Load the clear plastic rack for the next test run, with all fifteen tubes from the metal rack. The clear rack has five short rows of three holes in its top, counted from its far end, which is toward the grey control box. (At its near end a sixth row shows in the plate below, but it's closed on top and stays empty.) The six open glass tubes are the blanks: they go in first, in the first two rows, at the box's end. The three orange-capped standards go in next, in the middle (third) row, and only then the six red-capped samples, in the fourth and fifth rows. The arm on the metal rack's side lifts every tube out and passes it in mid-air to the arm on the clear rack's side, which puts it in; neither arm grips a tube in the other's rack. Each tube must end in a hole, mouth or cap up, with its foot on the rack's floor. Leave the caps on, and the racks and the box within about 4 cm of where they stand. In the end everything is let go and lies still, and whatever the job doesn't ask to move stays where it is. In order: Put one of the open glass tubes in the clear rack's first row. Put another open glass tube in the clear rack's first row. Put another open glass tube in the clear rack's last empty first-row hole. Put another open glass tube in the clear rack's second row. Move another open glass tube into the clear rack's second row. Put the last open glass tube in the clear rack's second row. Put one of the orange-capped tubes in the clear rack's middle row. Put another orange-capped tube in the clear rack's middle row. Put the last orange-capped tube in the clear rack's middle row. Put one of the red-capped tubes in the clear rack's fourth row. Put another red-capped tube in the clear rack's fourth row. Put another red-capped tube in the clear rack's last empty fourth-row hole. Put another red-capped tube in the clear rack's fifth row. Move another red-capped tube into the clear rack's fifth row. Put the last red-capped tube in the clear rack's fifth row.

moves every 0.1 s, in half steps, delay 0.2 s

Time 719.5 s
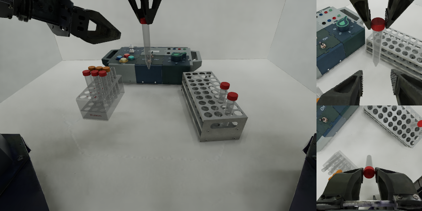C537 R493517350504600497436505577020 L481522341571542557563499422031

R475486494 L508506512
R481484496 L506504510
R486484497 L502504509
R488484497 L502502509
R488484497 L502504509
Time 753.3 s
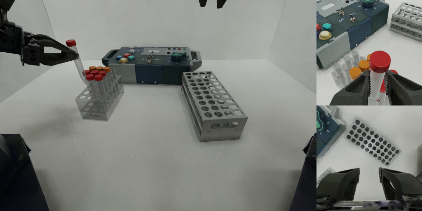C537 R529509348502600499437502577034 L452536350573541554560498420014

R500506500
hold
hold
hold
hold
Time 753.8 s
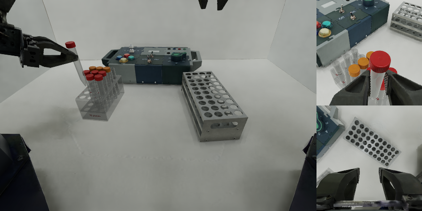C537 R529511348503600498437503577034 L452537350573541555561498421014

L500506498
L498514498498500502490
L496528499
L497540497496500501490
L498556498
L502564498
L502568502
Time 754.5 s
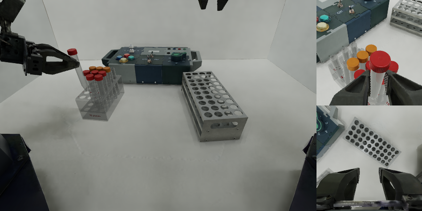C537 R529511348503600498437503577034 L452543349573542554560497420014

L501566504500500500490
L503550505
L503536507
L505516505501504504490
L506502508500504508490
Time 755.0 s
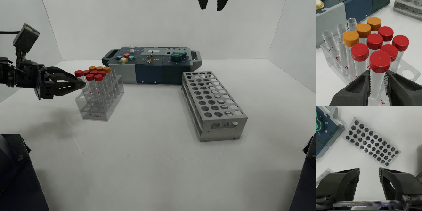C537 R529511348503600498437503577034 L451556349572543554561496421014

L507496506498504510490
L505494505496502509490
L503494503499502506514
L504496501501502504509
L503494503502502502506
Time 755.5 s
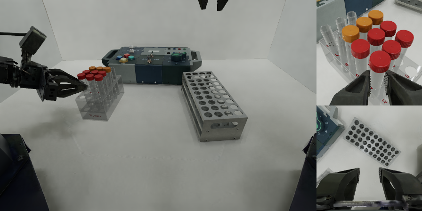C537 R529511348503600498437503577034 L452557350570548553561497421016

L504496501
L504494501
L504496501
L489494495500500500500
L476494488500496500500
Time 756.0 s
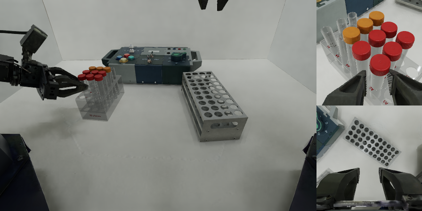C537 R529511348503600498437503577034 L452557350570548552561498420023

L465472482
L467452476500498500500
L476416480
L484390490502502500500
L492392490502502500540
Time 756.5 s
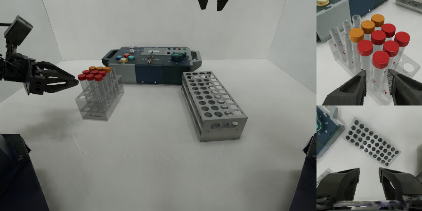C537 R529511348503600498437503577034 L446548347570548553562498421023

L494406490502502500540
L495436495500502500531
L495458497498500500512
L493478503
L490490506
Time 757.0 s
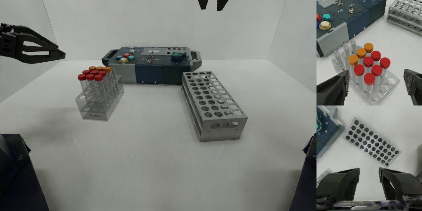C537 R529511348503600498437503577034 L447530344571548551560496420066

L490496510
L490496510
L490496510
L490496510
L492498506
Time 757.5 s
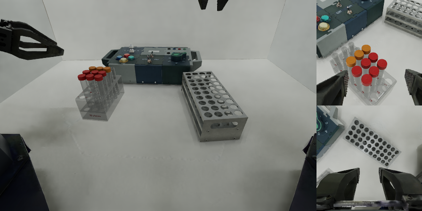C537 R529511348503600498437503577034 L447529344571548551560496420066

L495498505
L497500503
hold
hold
hold
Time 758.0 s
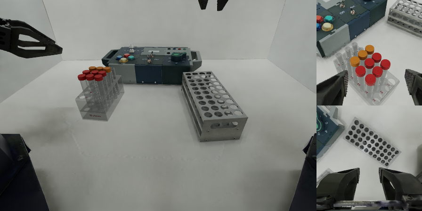C537 R529511348503600498437503577034 L446529345571548552561496421066

hold
hold
hold
hold
hold
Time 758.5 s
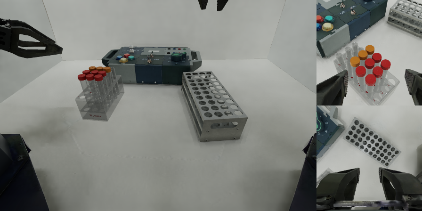C537 R529511348503600498437503577034 L446529345571548552561496421066

hold
hold
hold
hold
hold
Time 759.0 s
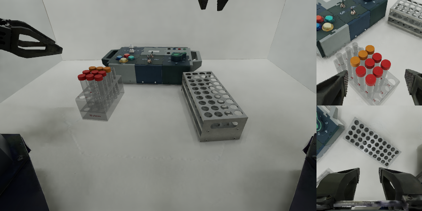C537 R529511348503600498437503577034 L446529345571548552561496421066

hold
hold
hold
hold
hold
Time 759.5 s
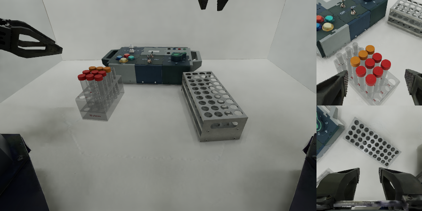C537 R529511348503600498437503577034 L446529345571548552561496421066

done
